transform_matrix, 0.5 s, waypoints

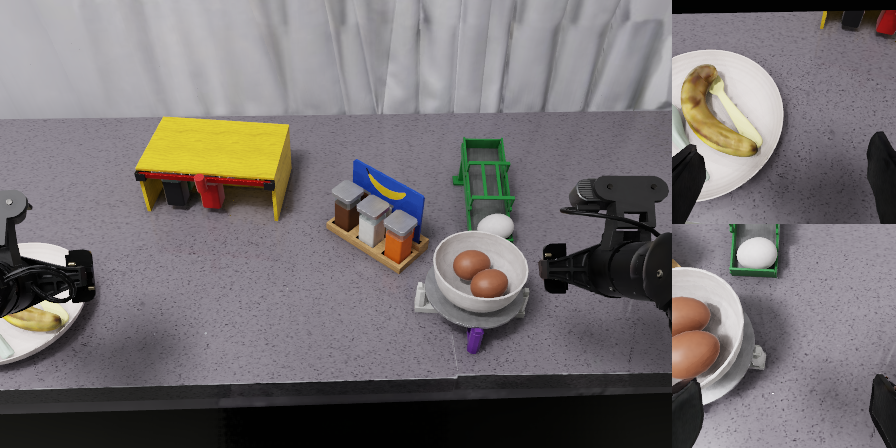R 256 -299 173, 67 3 -74, 2 -100 -2, 91. L 231 338 185, 74 11 -66, 14 -99 0, 99. Camera -251 0 726, 72 0 -69, 0 -100 0
right matrix: 0.738 0.022 0.674 0.256 0.001 -1.000 0.032 -0.299 0.674 -0.023 -0.738 0.173; gripper: 0.091
left matrix: 0.656 0.139 0.742 0.231 0.090 -0.990 0.106 0.338 0.750 -0.003 -0.662 0.185; gripper: 0.099

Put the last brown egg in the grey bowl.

right matrix: 0.680 -0.116 0.724 0.242 -0.090 -0.993 -0.075 -0.335 0.727 -0.015 -0.686 0.179; gripper: 0.097
left matrix: 0.656 0.140 0.742 0.231 0.090 -0.990 0.107 0.339 0.749 -0.004 -0.662 0.185
